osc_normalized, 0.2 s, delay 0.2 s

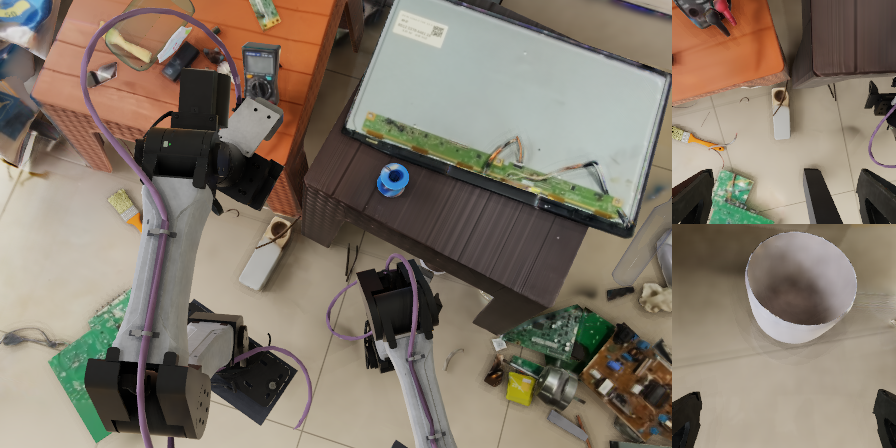R 313 5 -288, 74 -2 -67, 8 -99 12, 90. L 231 303 177, 33 2 -94, 5 -100 0, 74. Camera 53 29 1021, 21 14 -97, 56 -83 0

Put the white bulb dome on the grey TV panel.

[0.002, 0.001, 0.011, -0.005, 0.008, 0.005, -1.00, 0.000, 0.000, -0.002, 0.000, 0.000, 0.000, -0.67]
